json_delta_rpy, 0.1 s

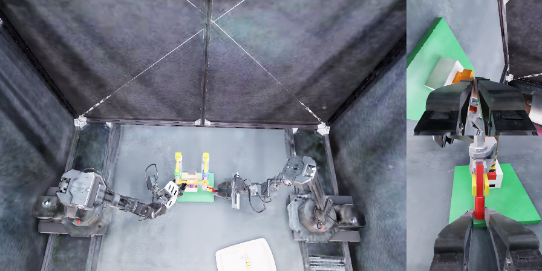R 98 -57 33, 2 96 -27, 100 -2 0, 11. L 119 64 73, 69 -55 -47, 37 -29 88, 0. Camera -214 17 1256, 43 -1 -90, 2 -100 3

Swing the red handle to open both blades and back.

{"right": {"position": {"x": -0.1, "y": 4.1, "z": -1.9}, "rotation": {"roll": 0.5, "pitch": 0.0, "yaw": 0.0}, "grip": 0.00}}
